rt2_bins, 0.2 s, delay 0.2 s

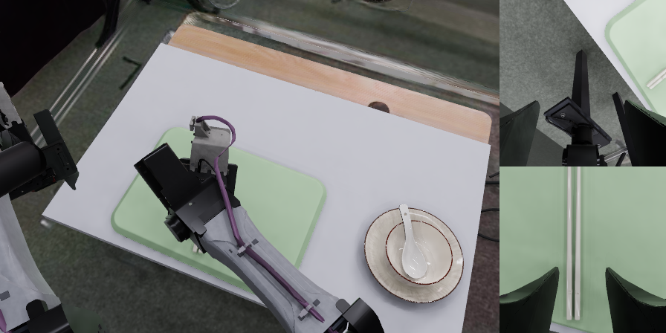R 315 254 101, 63 16 -76, 23 -97 -1, 46. L 172 446 259, 19 24 -95, 79 -61 0, 87. Camera 37 64 837, 44 18 -88, 37 -93 0

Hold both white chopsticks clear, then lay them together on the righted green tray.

0 127 128 128 128 128 128 121 128 128 128 128 128 128 0
